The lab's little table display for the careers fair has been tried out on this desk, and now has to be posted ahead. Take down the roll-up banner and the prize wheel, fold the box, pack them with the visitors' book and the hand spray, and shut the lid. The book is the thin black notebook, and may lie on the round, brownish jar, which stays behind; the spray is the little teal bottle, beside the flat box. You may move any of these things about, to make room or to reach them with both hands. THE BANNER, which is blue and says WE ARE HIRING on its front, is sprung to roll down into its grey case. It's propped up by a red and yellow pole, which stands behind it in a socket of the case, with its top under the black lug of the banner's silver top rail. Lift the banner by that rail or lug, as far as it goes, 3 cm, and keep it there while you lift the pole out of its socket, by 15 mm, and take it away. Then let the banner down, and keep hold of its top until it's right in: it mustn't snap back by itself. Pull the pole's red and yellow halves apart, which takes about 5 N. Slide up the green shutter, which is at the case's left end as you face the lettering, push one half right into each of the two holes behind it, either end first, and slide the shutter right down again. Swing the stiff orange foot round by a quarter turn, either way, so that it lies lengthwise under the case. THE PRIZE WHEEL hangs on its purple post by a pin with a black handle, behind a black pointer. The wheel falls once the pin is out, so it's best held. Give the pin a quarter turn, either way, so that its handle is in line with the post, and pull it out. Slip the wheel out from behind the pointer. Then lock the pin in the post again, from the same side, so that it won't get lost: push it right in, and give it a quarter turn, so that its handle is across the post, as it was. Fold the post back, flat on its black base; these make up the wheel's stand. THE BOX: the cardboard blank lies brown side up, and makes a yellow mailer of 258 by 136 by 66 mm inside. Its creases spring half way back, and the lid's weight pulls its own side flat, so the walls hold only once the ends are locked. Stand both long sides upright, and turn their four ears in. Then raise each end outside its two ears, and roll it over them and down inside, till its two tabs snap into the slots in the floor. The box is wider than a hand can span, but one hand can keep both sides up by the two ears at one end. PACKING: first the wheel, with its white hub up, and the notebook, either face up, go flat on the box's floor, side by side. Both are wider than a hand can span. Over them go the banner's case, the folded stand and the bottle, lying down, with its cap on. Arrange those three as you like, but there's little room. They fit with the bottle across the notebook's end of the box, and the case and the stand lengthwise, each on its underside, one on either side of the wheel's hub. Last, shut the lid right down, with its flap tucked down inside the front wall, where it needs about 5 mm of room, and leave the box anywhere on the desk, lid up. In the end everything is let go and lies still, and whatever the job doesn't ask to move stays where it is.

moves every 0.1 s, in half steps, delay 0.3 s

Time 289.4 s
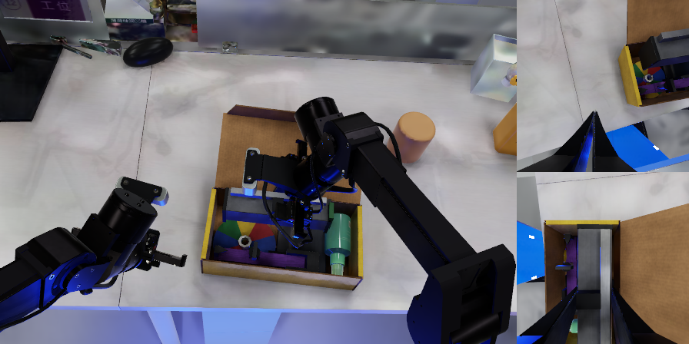C559 R521691348456590506514500599044 L465687333519582554597492478000

R492490504 L486506493498504504500
R494492502 L486504493498504504500
R498494500 L486504493
R498494500 L492506494
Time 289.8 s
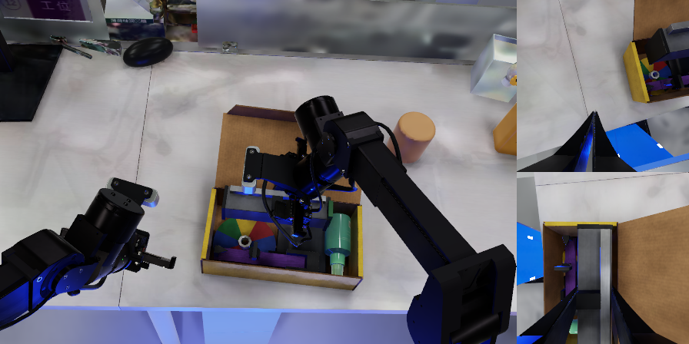C559 R521691349455589507514499599044 L461688333518583553597494477000

R498494500 L498506494
L502506496
L502506496
L502506496
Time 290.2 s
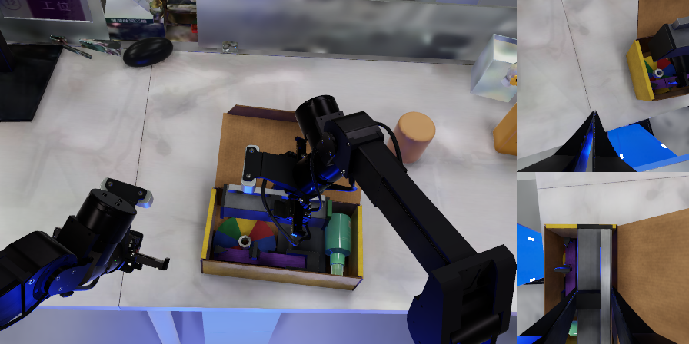C559 R520690349454589507514499599044 L459687333517583554597495476000

L502506496
L500504496
L500504496
hold
hold
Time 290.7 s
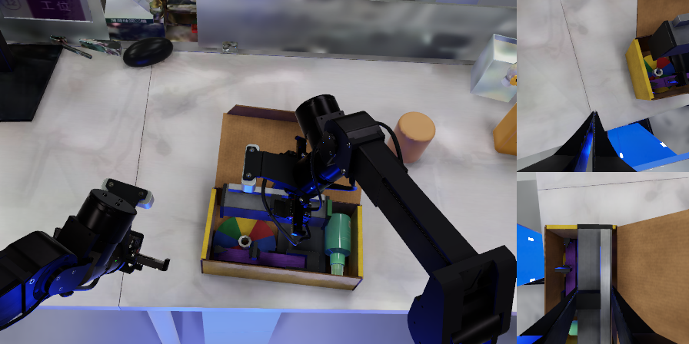C559 R520690349454589507514499599044 L459688332518583553597495476000

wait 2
R500518500 L527504487498498500500
R500534500 L553506475498494500500
R500546500 L566506469500490498500
R500534502 L543498482502488498500
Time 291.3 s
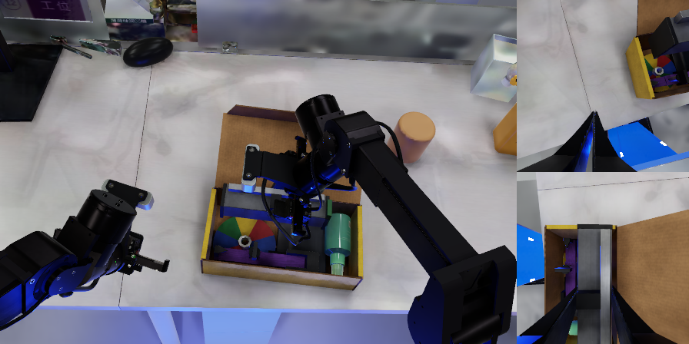C559 R520690349454588508514499599044 L460688332518583552597495475000

R498532504 L543498482502486498500
R498536504 L553500479504486500500
R500546500500500500490 L567504471502488500500
R500538500 L543502482502488500500
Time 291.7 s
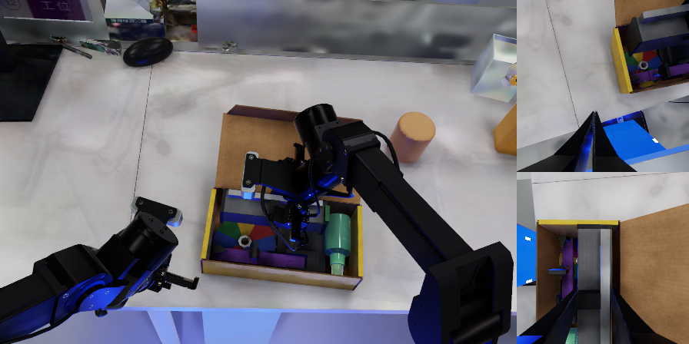C559 R520695349454588508514498599044 L470690326517584551597495477000

R500528500 L541500482502488500500
R500522502 L551500477504486500500
R500526500 L567502471504486500500
R500522498 L543500482504488500500
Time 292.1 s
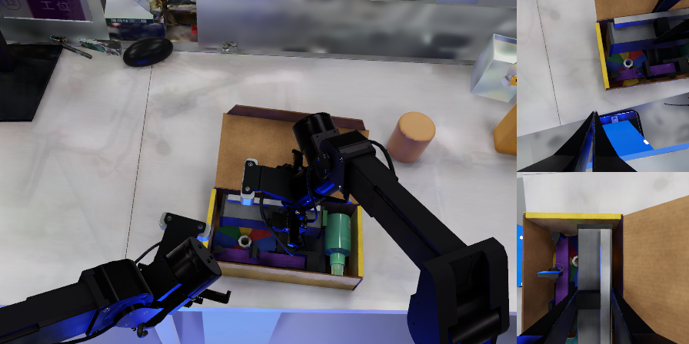C559 R520700349453588509514497599044 L481691321514584552598495481000

R500524498 L541500482504488500500
R500526498 L551500477502488500500
R500528500 L565502471502488500500
R502524498 L541500482502490500500
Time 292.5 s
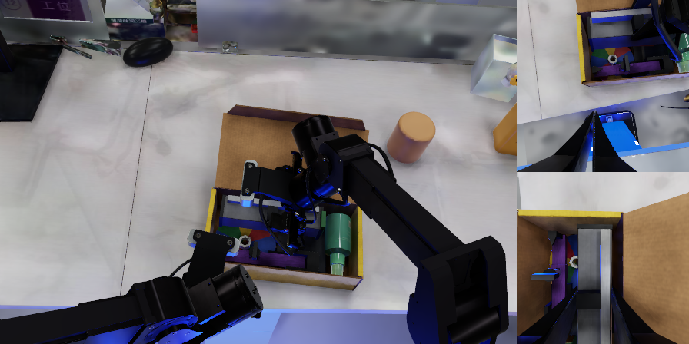C559 R520701349453588509514497599044 L491693315512584553599495486000

R502518498 L542500496504488500500
R502514498 L556498505504488500500
R500512498 L548498504504490500500
R500512498498500498514 L518496503504494502500
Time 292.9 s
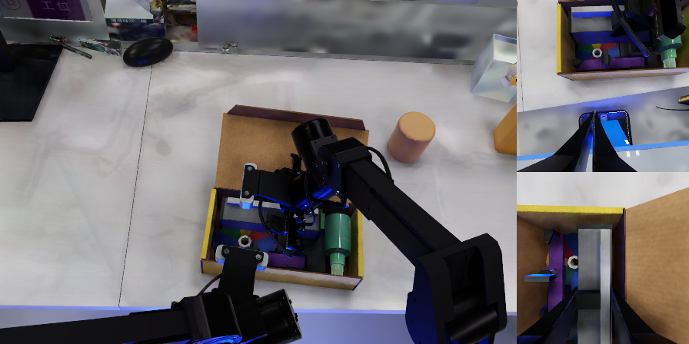C559 R520703349453588509514497599044 L502694311509585552599495491000

R500512498498500498510 L498494504506496502500
R502512498498500498508 L496494506506498502500
R508514500 L496494504
R508512500 L496494504
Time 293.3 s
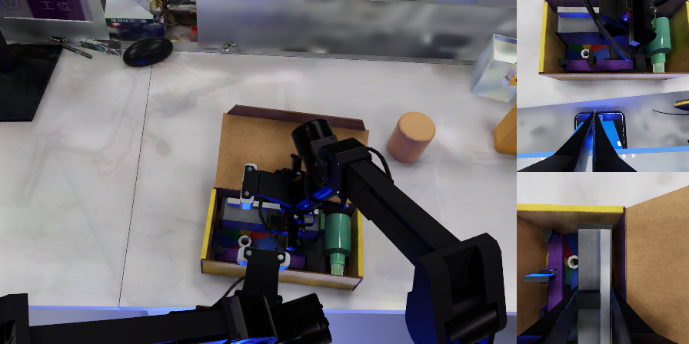C559 R519704349452587509514497599049 L509695310507585553600494495000

R508512500 L496496504
R512480499 L496496504
R514448501502502498500
R512424497
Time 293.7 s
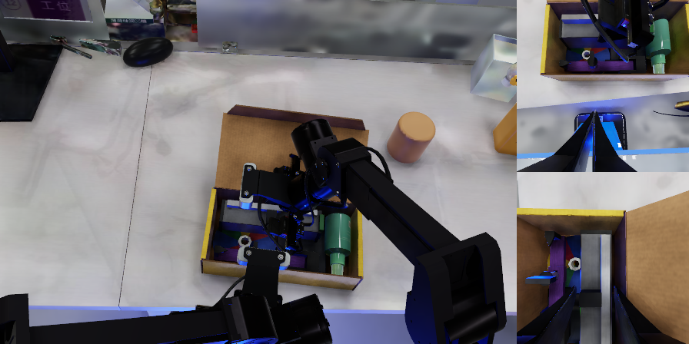C559 R519704349451587509513498599053 L509694311507584554600495495000

R508440494
R526448491501502510489
R544450490501502516489
R556438491503504520493
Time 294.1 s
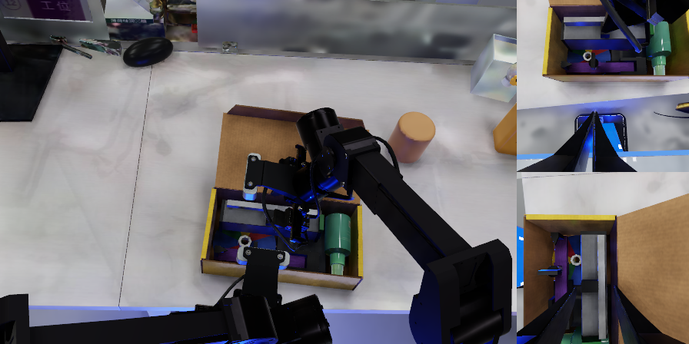C559 R521697350453588510515497599053 L509694311507583555600495495000

R534454492503502516500
R534468494501502518487
R546472500501502524487
R564464507505506528492
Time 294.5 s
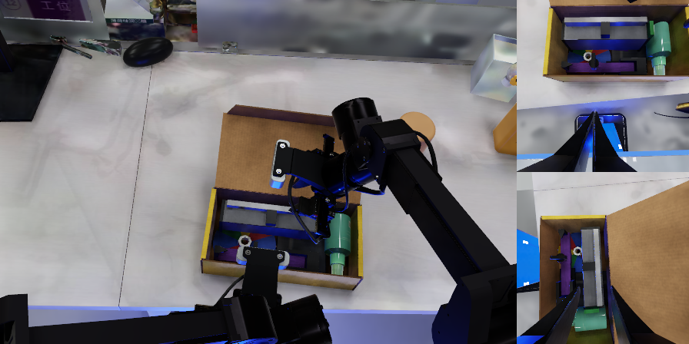C559 R530687351448584515520495598042 L508694311507583555600495495000

R542470502505502520500
R534478506505502522486
R543484514505502528486
R561484523508506530491
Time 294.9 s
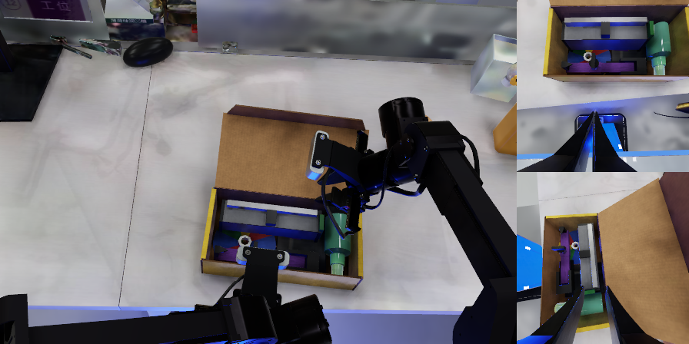C559 R540684352439577519525496597030 L508694311507583555600495495000

R563490527508506530492
R557492527508506532493
R554492529508506534500
R554500533510506532492
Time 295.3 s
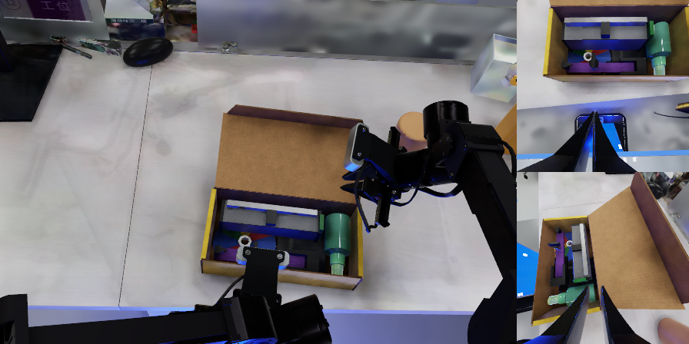C559 R551682356431568525530496595015 L508694311507583555600495495000

R552506537510504532492
R552508539510506532500
R529500523507502524500
R521510525507502520500
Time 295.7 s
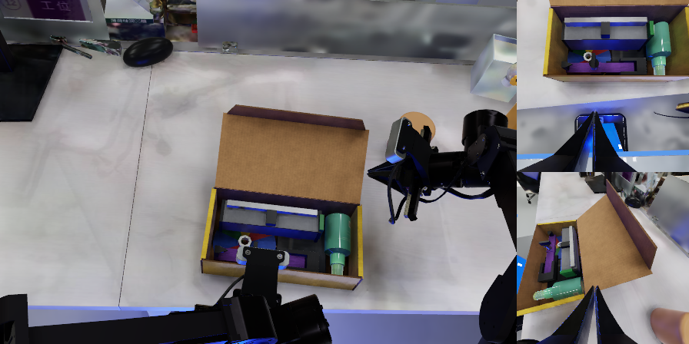C559 R562684362422554532536498593001 L508694311507583555600495495000

R518518531507502520500
R522526533505504522500
R524520529505504518500
R511504519507502514500
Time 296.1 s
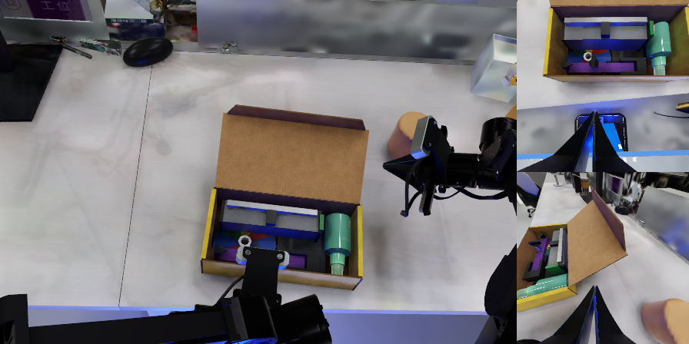C559 R569688368417543536540499592000 L508694311507583555600495495000

R493500514505500512500
R481498511503500512500
R479502511501500512500
R478500509501500512500
